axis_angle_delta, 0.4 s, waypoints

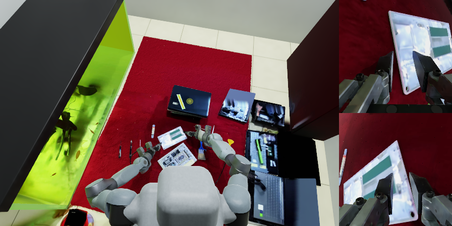R 568 -100 23, 42 66 -63, 17 -73 -66, 22. L 466 108 25, 67 -41 -62, 17 -73 66, 25. Camera 1 50 1538, 44 -1 -90, 0 -100 1

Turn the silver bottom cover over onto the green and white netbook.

right position: -0.2 0.8 -0.8; rotation: -0.92 0.10 -0.37 0.1; gripper: 2.3
left position: 0.5 -1.1 -0.9; rotation: -0.03 0.80 -0.60 0.4; gripper: 2.5
